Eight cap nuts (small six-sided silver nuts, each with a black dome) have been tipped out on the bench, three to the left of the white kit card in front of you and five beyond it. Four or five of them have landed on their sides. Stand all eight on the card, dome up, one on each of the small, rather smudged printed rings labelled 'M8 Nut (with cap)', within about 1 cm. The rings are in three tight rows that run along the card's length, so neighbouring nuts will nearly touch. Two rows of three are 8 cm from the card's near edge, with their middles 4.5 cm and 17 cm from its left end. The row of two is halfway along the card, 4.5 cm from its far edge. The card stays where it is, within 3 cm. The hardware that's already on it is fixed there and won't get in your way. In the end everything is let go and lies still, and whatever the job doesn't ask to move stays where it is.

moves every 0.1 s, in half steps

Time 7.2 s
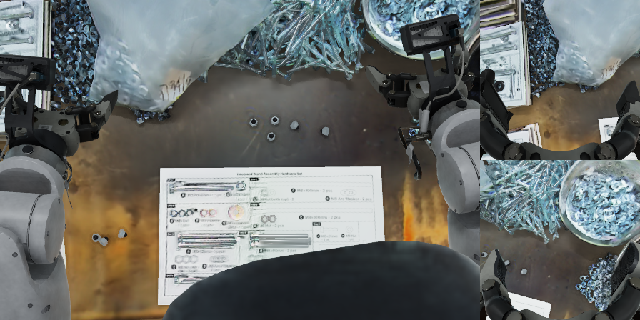C579 R557708326481558579597499524121e581704204 L435703310503557582600502495121e439699187

R482516496496490500460
R465532492492478497460
R455544489490472495460
R451548489488472495460
R459540492490478497460
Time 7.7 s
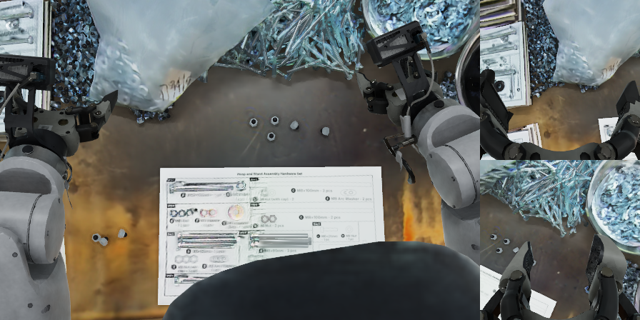C579 R547717323467564570590499543055e584703207 L435703310503557582600502495121e439699187

R459540492492478495460
R453546489493474493473
R459540490492476495486
R459538492492476495500
R453544491491474493500
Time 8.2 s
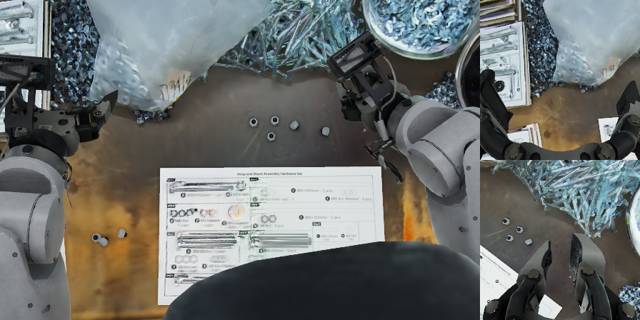C579 R536726321457569558580499560020e585703211 L435703310503557582600502495121e439699187

R459540492493478493500
R459540492495478493500
R451546489493472493500
R459538490493476493500
R461538492495478493500
